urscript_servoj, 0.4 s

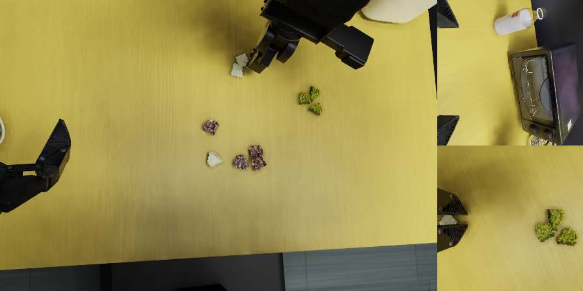R joints -85 -11 106 -76 86 -70 9, 395 -30 27, 0 -1 -100, -91 41 0, 14. L joints 56 8 46 -161 23 49 -35, 265 331 202, 78 -22 -59, -27 -96 0, 108. Camera 150 199 704, 12 -22 -97, -2 -98 22
servoj([-1.4772, -0.1925, 1.8487, -1.3326, 1.5088, -1.2242, 0.1562]) # right
rq_move(222) # right
servoj([0.9711, 0.1439, 0.8080, -2.8014, 0.4097, 0.8496, -0.6096]) # left
rq_move(0) # left

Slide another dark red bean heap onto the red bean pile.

servoj([-1.4113, -0.1636, 1.7520, -1.3013, 1.1251, -1.2309, 0.5956]) # right
rq_move(223) # right
